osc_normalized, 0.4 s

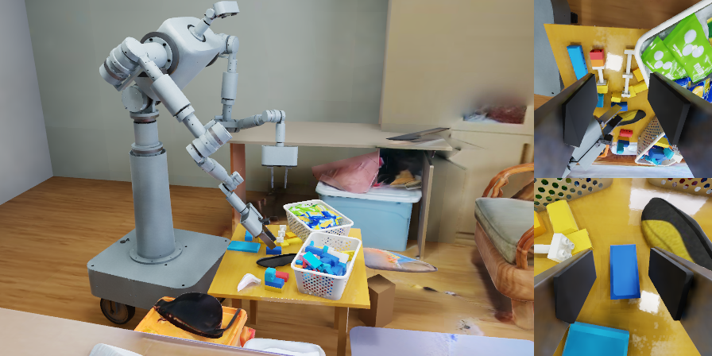R 412 -63 49, 60 21 -78, 33 -94 -1, 52. L 362 163 218, 4 -19 -98, 95 30 -1, 50. Camera 1004 -1737 983, -32 88 -34, 94 34 0

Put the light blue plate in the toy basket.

[-0.495, -0.043, 0.260, -0.029, 0.081, -0.130, -0.88, 0.000, 0.000, 0.000, 0.000, 0.000, 0.000, -0.14]
